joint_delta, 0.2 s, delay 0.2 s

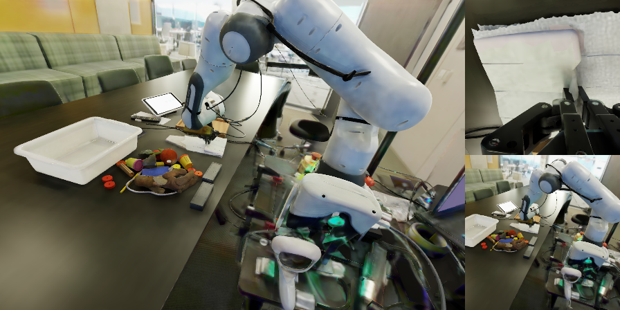R joints 8 60 -35 -107 21 160 56, 526 -343 35, -8 -36 -93, 99 3 -10, 10. Camera 197 566 560, 17 -84 -52, -95 -28 15

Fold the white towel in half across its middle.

R482498518497504520479490
